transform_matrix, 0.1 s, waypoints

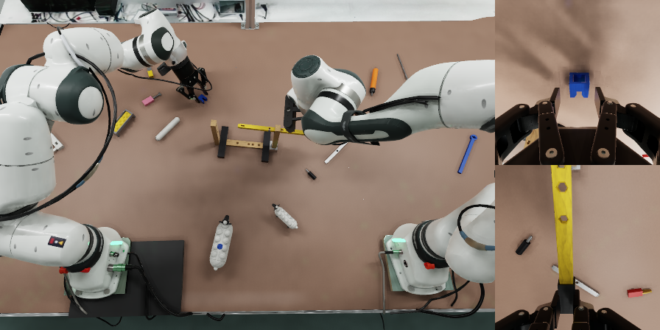R 355 -224 151, -4 -32 -95, 99 -11 -1, 18. L 587 211 28, -33 -38 -86, 76 -65 0, 46. Camera -85 30 1055, 34 0 -94, -1 -100 0
right matrix: 0.106 0.993 -0.044 0.355 0.941 -0.115 -0.318 -0.224 -0.321 -0.008 -0.947 0.151; gripper: 0.018
left matrix: 0.559 0.761 -0.328 0.587 0.660 -0.648 -0.380 0.211 -0.502 -0.004 -0.865 0.028; gripper: 0.046

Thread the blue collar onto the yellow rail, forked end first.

right matrix: 0.093 0.995 -0.043 0.355 0.941 -0.101 -0.323 -0.226 -0.326 -0.010 -0.945 0.152; gripper: 0.000
left matrix: 0.564 0.762 -0.318 0.587 0.656 -0.647 -0.388 0.210 -0.502 0.010 -0.865 0.022
